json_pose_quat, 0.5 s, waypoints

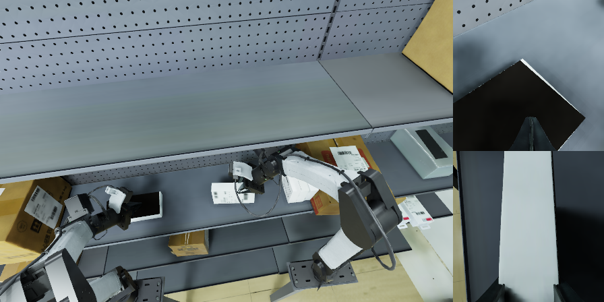R 280 -77 110, 5 61 -79, 99 -10 -2, 28. L 265 298 81, 60 -56 -57, -61 -78 12, 0. Camera -96 -7 807, 62 -4 -78, -10 -99 -2
{"right": {"position": [0.280, -0.077, 0.110], "rotation": [0.225, -0.705, -0.630, -0.234], "gripper": 0.028}, "left": {"position": [0.265, 0.298, 0.081], "rotation": [0.202, 0.846, -0.261, 0.420], "gripper": 0.000}}

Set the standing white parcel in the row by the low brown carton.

{"right": {"position": [0.291, -0.132, 0.116], "rotation": [0.118, -0.843, -0.432, -0.298], "gripper": 0.000}, "left": {"position": [0.246, 0.417, 0.065], "rotation": [0.171, 0.795, -0.255, 0.523]}}
